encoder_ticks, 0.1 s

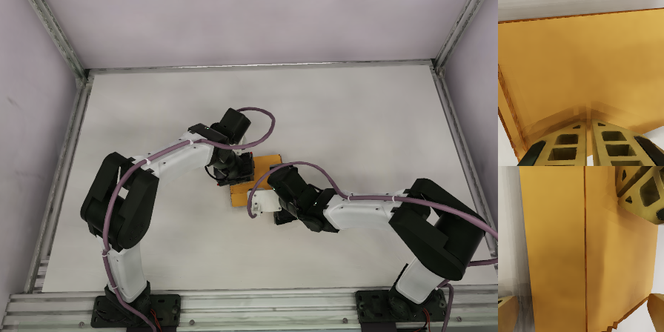R joints 51 96 42 4 16 -57, 286 -32 43, 61 31 -73, 76 6 65, 89. L joints -33 108 74 -40 14 -39, 313 46 53, 8 -35 -93, 4 -93 35, 0. Camera -141 21 943, 49 2 -87, -1 -100 -3
2624,3139,2530,2095,2227,1402,89,1670,3282,2895,1591,2208,1607,0

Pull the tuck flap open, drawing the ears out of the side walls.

2623,3140,2534,2096,2229,1402,88,1669,3306,2897,1586,2222,1616,0
